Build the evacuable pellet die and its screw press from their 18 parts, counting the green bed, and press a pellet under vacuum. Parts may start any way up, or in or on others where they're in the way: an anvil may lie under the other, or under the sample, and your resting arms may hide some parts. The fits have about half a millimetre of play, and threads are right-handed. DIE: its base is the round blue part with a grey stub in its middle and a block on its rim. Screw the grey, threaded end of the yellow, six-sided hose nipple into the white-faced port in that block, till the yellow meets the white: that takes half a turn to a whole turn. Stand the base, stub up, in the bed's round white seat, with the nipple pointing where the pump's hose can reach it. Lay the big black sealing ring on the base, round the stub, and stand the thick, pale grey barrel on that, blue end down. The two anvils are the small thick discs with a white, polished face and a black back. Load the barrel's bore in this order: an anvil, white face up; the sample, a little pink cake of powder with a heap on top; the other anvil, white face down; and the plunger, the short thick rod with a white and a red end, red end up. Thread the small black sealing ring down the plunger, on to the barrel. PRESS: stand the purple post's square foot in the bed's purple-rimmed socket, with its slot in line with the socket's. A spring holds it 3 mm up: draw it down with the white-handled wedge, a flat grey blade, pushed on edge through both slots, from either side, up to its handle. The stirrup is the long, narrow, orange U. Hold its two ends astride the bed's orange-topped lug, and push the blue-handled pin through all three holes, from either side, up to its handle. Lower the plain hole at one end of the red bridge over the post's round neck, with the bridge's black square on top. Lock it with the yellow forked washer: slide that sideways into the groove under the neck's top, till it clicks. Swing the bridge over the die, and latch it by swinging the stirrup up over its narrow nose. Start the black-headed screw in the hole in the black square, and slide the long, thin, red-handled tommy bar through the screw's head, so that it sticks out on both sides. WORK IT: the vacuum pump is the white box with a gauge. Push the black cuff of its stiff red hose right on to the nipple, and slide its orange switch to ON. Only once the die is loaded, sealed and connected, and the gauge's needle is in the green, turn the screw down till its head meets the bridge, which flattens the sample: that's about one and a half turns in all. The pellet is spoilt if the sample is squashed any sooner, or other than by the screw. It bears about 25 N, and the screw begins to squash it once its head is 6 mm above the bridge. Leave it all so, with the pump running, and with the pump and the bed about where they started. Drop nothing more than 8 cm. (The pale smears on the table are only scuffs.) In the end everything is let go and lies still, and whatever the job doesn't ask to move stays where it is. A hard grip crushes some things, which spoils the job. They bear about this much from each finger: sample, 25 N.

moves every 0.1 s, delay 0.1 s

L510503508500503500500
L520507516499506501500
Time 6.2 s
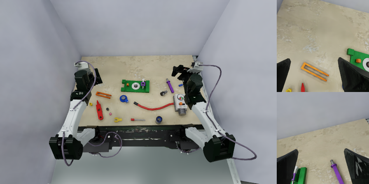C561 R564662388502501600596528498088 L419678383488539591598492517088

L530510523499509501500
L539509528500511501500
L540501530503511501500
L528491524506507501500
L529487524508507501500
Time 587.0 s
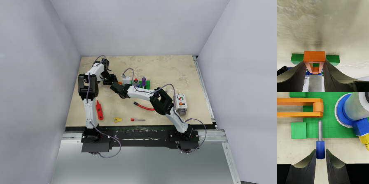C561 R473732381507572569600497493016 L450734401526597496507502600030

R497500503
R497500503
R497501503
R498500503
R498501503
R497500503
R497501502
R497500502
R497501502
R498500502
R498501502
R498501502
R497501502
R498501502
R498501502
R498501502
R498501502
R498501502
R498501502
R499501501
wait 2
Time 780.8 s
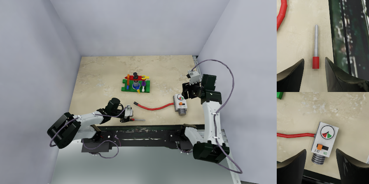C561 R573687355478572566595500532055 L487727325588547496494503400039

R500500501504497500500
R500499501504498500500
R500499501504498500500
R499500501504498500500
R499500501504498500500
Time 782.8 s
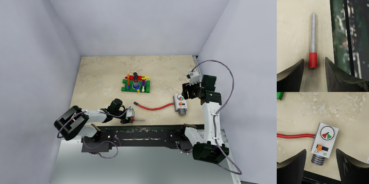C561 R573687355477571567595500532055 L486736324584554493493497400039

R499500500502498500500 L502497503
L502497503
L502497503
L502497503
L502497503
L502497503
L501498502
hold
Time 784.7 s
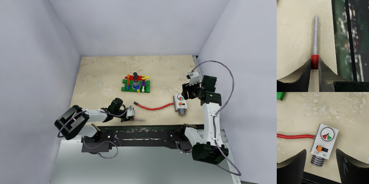C561 R573687355476570568594499534055 L487735325584553493493498400014

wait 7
R495502510503494499500 L500488499500499497490
R489505521505489498500 L500475499501499493490
R482507530508483497500 L500465509502496492490
R476507536510479496500 L499461519500493492490
R477504532511481496500 L499470519497493495490
R478501530512482497500 L498476525495493497490
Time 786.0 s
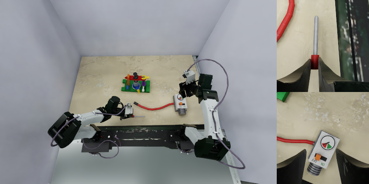C561 R568692363468568566588495548055 L486724331588547502500504400014

R477498528513482497500 L496479528494492498490
R475500528513481497500 L494479534494491499490
R479501521510485498500 L496486524494494500490
R478501519510485498500 L495488522494495500490
R476500520511485498500 L492488523493494500490
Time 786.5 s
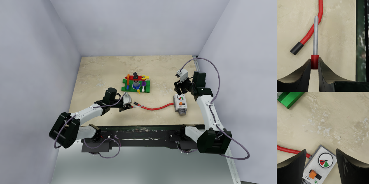C561 R562693371458562567578487561055 L484717344588546511512502401014

R471502522512482498500 L489484531493492499490
R477503517509485498500 L492486525495494499490
R477502516510485498500 L491486523496495499490
R474501515511485498500 L489487522495495499490
R468503516512482498500 L485484529495493499490
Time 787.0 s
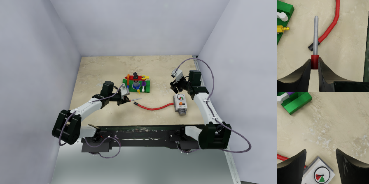C561 R555696376449556565568479571055 L480712355586548518522497402014

R474503512509486499500 L488487524496494499490
R474502512510486499500 L487487521496495499490
R473501512511485499500 L485487520495495499490
R467503512512482499500 L481483527495493498490
R473503509509486499500 L485486522497495498490
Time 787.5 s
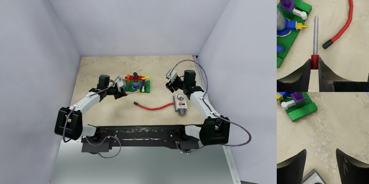C561 R546699380440552561555471579055 L472705367583548527534494406014

R472503507511485499500 L484487519497496498490
R468502507512484499500 L482487518496496498490
R465503507513483500500 L480485521496495498490
R458507505514480500500 L476483524496493498490
R454507503517478500500 L477484520496494497490
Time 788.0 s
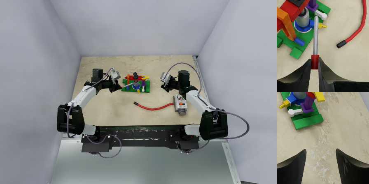C561 R536702382431547555541462583055 L463699378580549536544493411014

R449506500519475500500 L486487518497496497490
R447505497521474500500 L494490517498498497490
R450503495521475501500 L506494513500500497490
R455501493520478502500 L513496509500502497490
R465497494517483502500 L513497506500502497490
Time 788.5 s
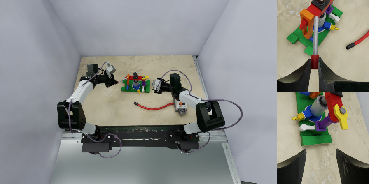C561 R520708381418539541517447583055 L458697384578549539549491413014

R470496494515485503500 L514496507501502498490
R474496494513487502500 L513495508502502498490
R478498493510489502500 L512494508503501498490
R480500492508490501500 L511495508503501498490
R482500492507491501500 L510495508502500498490
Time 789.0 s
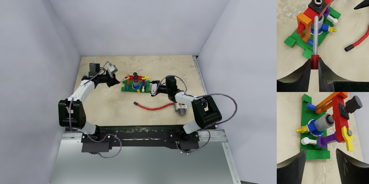C561 R512708379412532535507436577055 L461696385579548538547491412014

R484500493506492501500 L508496508
R485502492505492501500 L508497507
R486503491504493501500 L508497508502500499490
R488502492503494501500 L507496508
R488502493503494501500 L506496507
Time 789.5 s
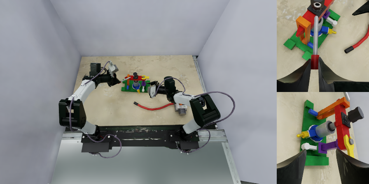C561 R509709377410530531503432573055 L463696385580547537546491412014

R489501493503494501500 L505496507
R489502494502495501500 L505496507
R490503493502495500500 L505496507
R491502494501496500500 L504496506
R492502494501496500500 L504497506
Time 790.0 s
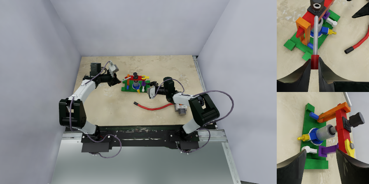C561 R507709377409528530502430571055 L463696385580547537546491412014

R493502495500497500500 L504497506
R494503495500497500500 L504497506
R494503495500497500500 L504497506
R494503495499497500500 L504497506
R494503495499497500500 L504497506
R494503495499497500500 L502498505
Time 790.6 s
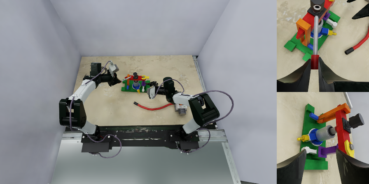C561 R507708377409528530502430571055 L464696386580546538546492412014

R494503495499497500500 L501498503
R494503495499497500500
R494503495499497500500
R495502496
R496501497
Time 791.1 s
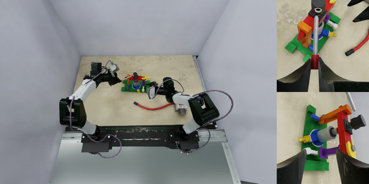C561 R506709376408528528500430572055 L464696387580546538547492412014

R498500499
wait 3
L502500501
L505499502501501500490
L506499503502502500490
L507499503
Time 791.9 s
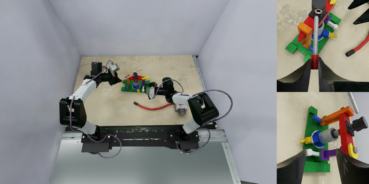C561 R506710375408528527500431572055 L465695387580546538546493412014

L505500503
L504500502
L502499502
hold
hold
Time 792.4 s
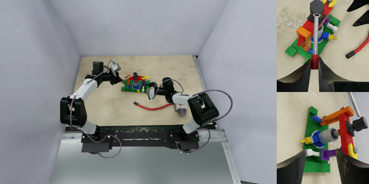C561 R506710375408528527500430572055 L467695388581545538545494411014

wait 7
L503500502501501500490
L505500503
L505500503
L506500503502501500490
L506499503
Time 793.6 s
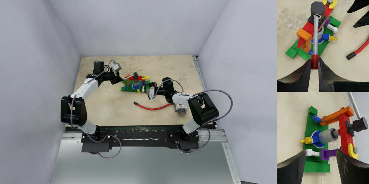C561 R506710375408528527500430572055 L468695389581545537544494411014

L506499504
L505499504502501500490
L504499504
L503499503
L503499502
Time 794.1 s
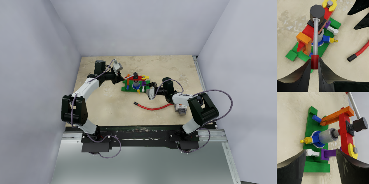C561 R506710375408528527500430572055 L470695390581545537544496410014

L502499501
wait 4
L502499502501502501490
L503498504501503502490
L503498505501504503490
L504499505501504503490
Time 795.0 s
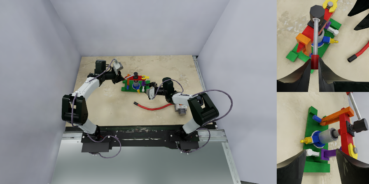C561 R506710375408528527500430572055 L470695391581546536543495410014

L504499504502505503490
L504500504503505502490
L504500504503504502490
L504501504503504502490
L504501503503503502490
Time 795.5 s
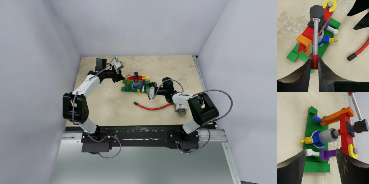C561 R506710375408528527500430572055 L470694391581548534541495409014

L504501503503503501490
L504501503504503501490
L504502503503503501490
L504502503503503501490
L504501503503503501490
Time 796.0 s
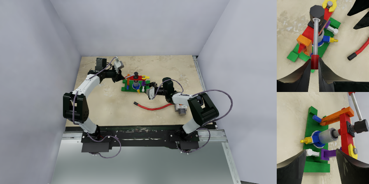C561 R506709375408528527500430572055 L470694391581548533540495409014

L504502503503502501490
L504502502503502501490
L504502502503502501490
L504502502503502501490
L504502503503502500490
L504502503503502500490
L504502502503502501490
L504502502503502501490
L504502503503502501490
L504502503503502500490
L504501503503502500490
L504502502503502500490
L504502503503502501490
L504502502503502501490
L504502503503502500490
L504502503503502500490
L504502503503502501490
L510501506504503502490
L517501510505504503490
L524500513505505504490
L529501515507506505490
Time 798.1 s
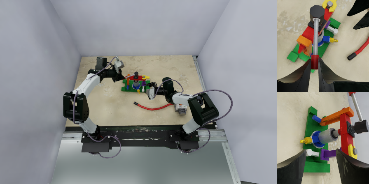C561 R506709375408528527500430572055 L471694392580550532540494409014

L528502515508506504490
L531501515510506503490
L531500514511507502490
L531499514511507501490
L532498514511508501490
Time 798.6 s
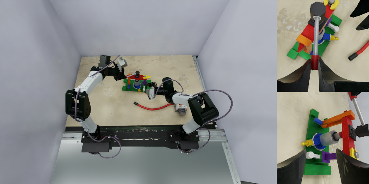C561 R506709375408528527500430572055 L474695394577555532541495409014

L533498514511508500490
L532497513511508499490
L532496512511509499490
L533496512512509498490
L533496512512509498490
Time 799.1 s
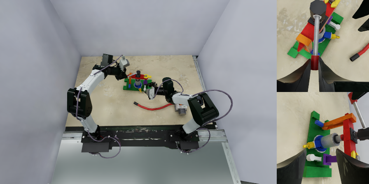C561 R506709375408528527500430572055 L475695395575558531540496409014

L534496512512509497490
L533495511512509497490
L532495511511509496490
L531495510511509496490
L531494510511509496490
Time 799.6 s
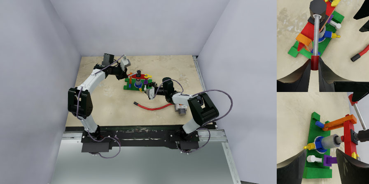C561 R506709375408528527500430572055 L476695395574559531540498409014

L531494510511509496490
L531495510511509495490
L530495510511509495490
L530495510511509495490
L530495510511509495490
L530495510511509495490
L531495510511509495490
L531495510511509495490
L531495510511509495490
L500500500500500500490
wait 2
L502500500
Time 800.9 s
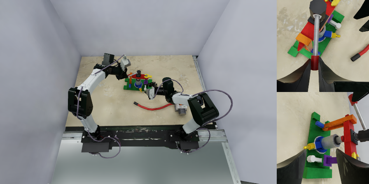C561 R506709375408528527500430572055 L476696395574560531541497409014

L502500500
hold
L500500500
L500500500500500500490
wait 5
L507500503500501503490
L513500505499502505490
L514500506499503505490
L517502507501504505490
L521503508503505504490
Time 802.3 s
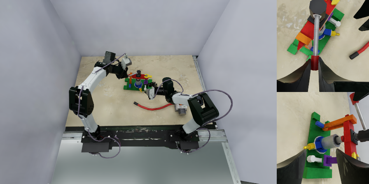C561 R506709375408528527500430572055 L476695395570565529541495409014

L522503508504505503490
L525504509504506502490
L527504510505507501490
L528503510505507500490
L529504510506507499490
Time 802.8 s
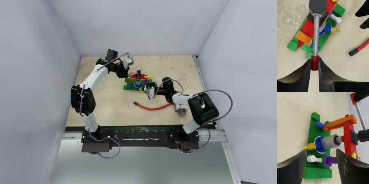C561 R506709375408528527500430572055 L476695395565571527542495409014

L531503511507508498490
L532502511507508497490
L533500512507508496490
L533500511507508495490
L533500511508509494490
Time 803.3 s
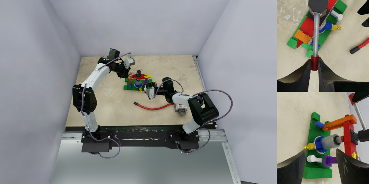C561 R506709375408528527500430572055 L477696395561575526542496409014

L533500511508509494490
L533500512508509493490
L533499512508508493490
L533499511508508492490
L533498512508508492490
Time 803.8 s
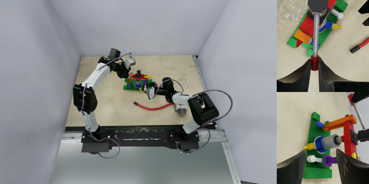C561 R506709375408528527500430572055 L477696395560576525542497409014

L533498512508508492490
L533497512508508492490
L533497512508508492490
L533498512508508492490
L533497512508508492490
L533497512508509492490
L500500500500500500490
hold
hold
hold
hold
L501500500
L500500500
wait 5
L506499503500501502490
L512498506499502504490
L517498508499503505490
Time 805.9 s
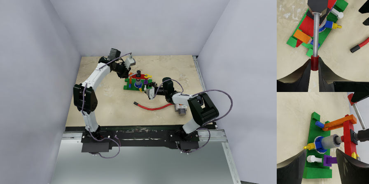C561 R506709375408528527500430572055 L477696395559577524542497409014

L520499509499504505490
L521501509501505503490
L524501510502506501490
L526501511504506499490
L527501511504506498490
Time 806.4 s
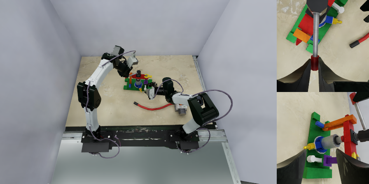C561 R506709375408528527500430572055 L477695395551584520542496409014

L529501512505506497490
L531500513505507497490
L533500513505507496490
L534500513505507495490
L535500513506508493490
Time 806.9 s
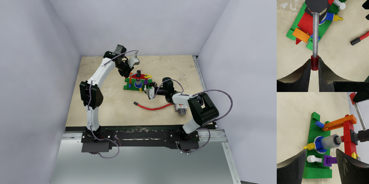C561 R506709375408528527500430572055 L477696395545587518542497409014

L536500513506508493490
L536500513506508492490
L536500513506507491490
L536499513506507490490
L536499513506507490490
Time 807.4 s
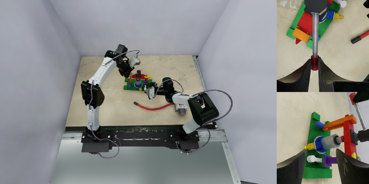C561 R506709375408528527500430572055 L477696395543588517541497409014

L536499513507507490490
L536499513507507490490
L536499514507507490490
L536499513507507490490
L536499513506507490490
L536499514506507489490
L536499514506507489490
L536499513507507489490
L536499513507507489490
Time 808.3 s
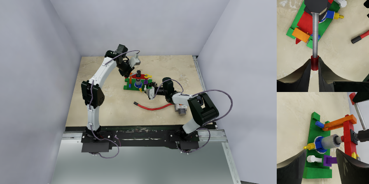C561 R506709375408528527500430572055 L477696395543589517541497409014

L500500500500500500490
hold
hold
hold
hold
L500500500
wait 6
L500499501501501498507
L500497501502502495500
L500496502503503493500
L500492503504504491500
L501487504505504489500
L502484505506505488500
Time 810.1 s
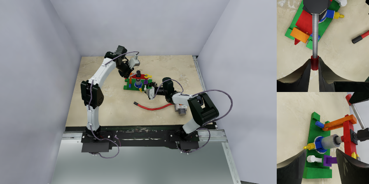C561 R506709375408528527500430572055 L476698395546587516539496408015

L502481505507505488500
L503479505507505487500
L503477505507505488500
L503476505507504488500
L503476504507504489500
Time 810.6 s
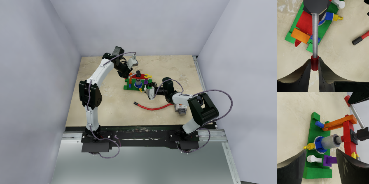C561 R506709375408528527500430572055 L476699396552584515536495407015

L504476504507503490500
L504475504507503490500
L504475504507503491500
L503476503507503491500
L503478503506502492500
